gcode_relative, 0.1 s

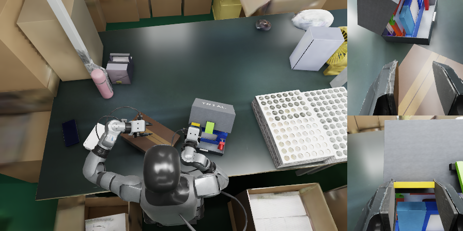R 299 -134 208, 94 -29 -17, -29 -96 0, 40. L 278 78 237, 15 -82 -55, -95 2 -30, 36. Camera -131 -30 1120, 47 0 -88, -5 -100 -2

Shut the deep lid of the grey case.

T1 G91 G1 X-3.6 Y1.6 Z-4.5 A0.0 B0.3 C0.5 S29.1
